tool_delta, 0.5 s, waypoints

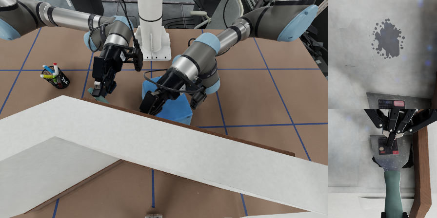R -171 353 201, -12 -1 -99, 0 -100 1, 27. L -54 356 120, -65 22 -73, -15 -98 -16, 1. Camera 703, 5 91 42, 100 -5 0

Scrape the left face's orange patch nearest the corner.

R485501491500500500474 L483502499500500500501
